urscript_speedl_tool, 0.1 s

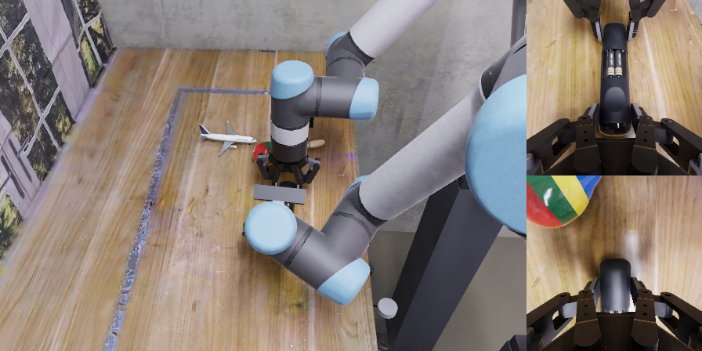R 49 776 721, 0 100 0, 99 0 -14, 37. L 29 781 590, 8 82 57, 99 0 -15, 39. Camera 806, 0 72 70, 100 1 0

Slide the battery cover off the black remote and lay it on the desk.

speedl(in_tool([0.041, -0.003, -0.009, 0.00, 0.00, 0.00]), a=5) # right
rq_move(151) # right
speedl(in_tool([0.000, 0.000, 0.000, 0.00, 0.00, 0.00]), a=5) # left
rq_move(156) # left
